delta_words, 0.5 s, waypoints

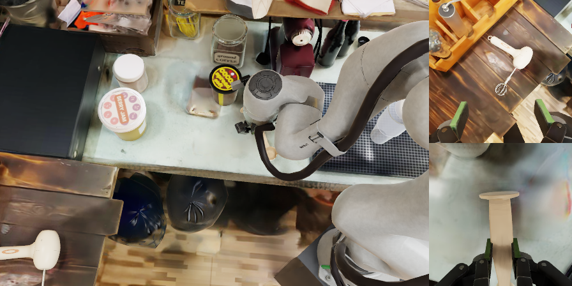R 126 1052 467, 5 99 15, 92 -11 37, 29. L -380 695 -53, -32 87 38, 76 0 65, 91. Camera 1100, 0 93 37, 100 0 0

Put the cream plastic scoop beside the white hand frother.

R left 154 up 49 near 68 tipaway 1 ccw 17 tipright 4 close 29
